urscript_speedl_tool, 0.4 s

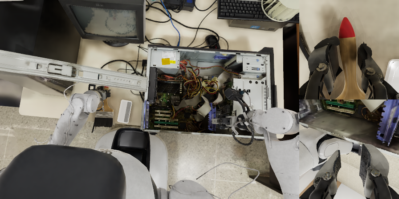R 282 751 8, -50 87 2, 86 50 -5, 27. L -236 983 177, 15 91 37, 99 -12 -11, 25. Camera 1025, 1 99 13, 100 -1 0

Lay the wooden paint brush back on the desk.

speedl(in_tool([0.000, 0.000, 0.000, 0.00, 0.00, 0.00]), a=5) # right
rq_move(199) # right
speedl(in_tool([-0.002, 0.001, -0.004, -0.01, 0.01, 0.05]), a=5) # left
rq_move(255) # left
